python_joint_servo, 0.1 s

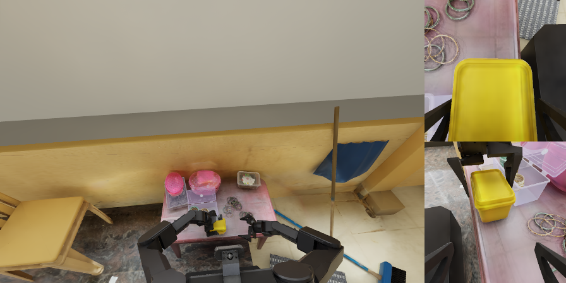R joints -32 49 74 -86 -35 27 -9, 350 -131 90, 25 87 -43, 96 -28 0, 99. L joints 44 -26 -74 76 39 -41 -35, 381 18 65, -3 -58 -81, -100 2 2, 99. Camera -49 53 1280, 70 -4 -71, -7 -100 -2
right.servo_j([-0.559, 0.858, 1.292, -1.500, -0.618, 0.469, -0.158])
right.gripper.move(0.099)
left.servo_j([0.761, -0.451, -1.292, 1.319, 0.679, -0.711, -0.603])
left.gripper.move(0.099)

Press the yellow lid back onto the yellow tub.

right.gripper.move(0.100)
left.servo_j([0.790, -0.477, -1.277, 1.372, 0.718, -0.710, -0.637])
left.gripper.move(0.100)
